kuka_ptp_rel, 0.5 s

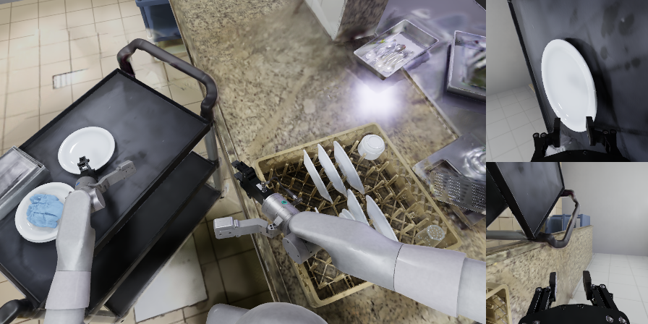R joints 137 17 -126 -117 57 21 -16, 442 147 346, 63 70 -34, 28 20 94, 34. L joints 2 55 -15 -88 39 27 -43, 464 668 126, 65 52 -56, -43 -36 -83, 33. Camera 92 61 1041, 48 10 -87, 21 -98 0

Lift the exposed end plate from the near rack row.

R: GRIP(34.2)
L: PTP_REL {A1 2.09, A2 1.98, A3 -3.12, A4 -3.76, A5 -0.61, A6 1.66, A7 -3.46}
L: GRIP(33.6)
